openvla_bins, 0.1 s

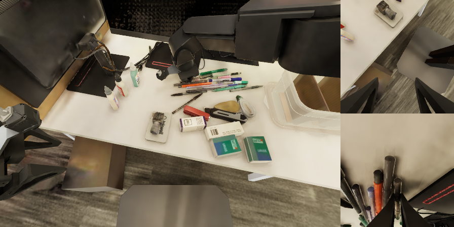R 75 -137 601, 26 34 90, -28 -87 41, 8. L -218 82 288, 43 23 88, 49 75 -44, 56. Base. Camera 461, 0 -50 -87

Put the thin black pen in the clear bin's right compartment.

128 130 127 126 130 128 0 128 128 128 128 128 128 146 128 128 128
